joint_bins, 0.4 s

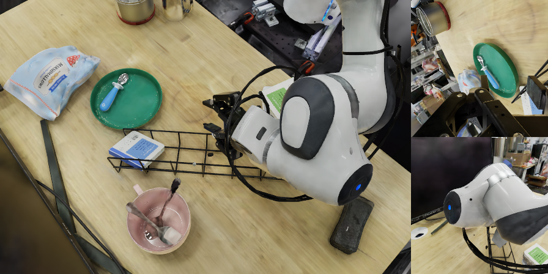R joints 9 38 31 -100 -57 83 84, 522 135 139, 0 -84 -54, 36 50 -79, 49. Camera 774 402 757, -30 -34 -89, -75 66 0

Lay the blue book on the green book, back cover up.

119 111 128 92 85 165 108 141
